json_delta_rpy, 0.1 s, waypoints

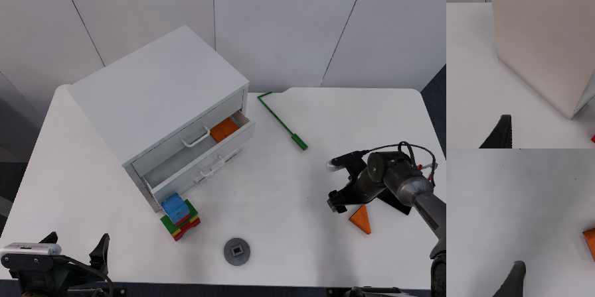R 241 -323 138, 1 -2 -100, 34 -94 2, 85. L 113 295 293, 86 -4 -51, -4 -100 1, 99. Camera -11 6 892, 48 0 -88, -1 -100 -1

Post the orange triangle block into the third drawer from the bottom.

{"right": {"position": {"x": 4.7, "y": -41.6, "z": -14.2}, "rotation": {"roll": 0.9, "pitch": 1.1, "yaw": -6.1}, "grip": 0.86}, "left": {"position": {"x": 0.1, "y": -0.2, "z": 0.1}}}
